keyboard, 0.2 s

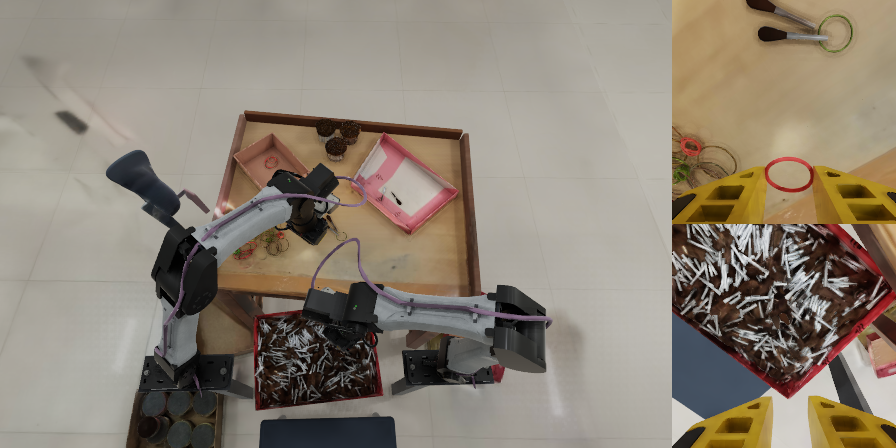R 37 884 175, -9 100 1, 69 5 72, 18. L -47 872 421, 11 99 13, 80 -2 -60, 24. Camera 970, 2 89 46, 100 -2 0

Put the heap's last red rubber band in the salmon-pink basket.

R> a1 w3 x1 L> a1 r1 w2 x11
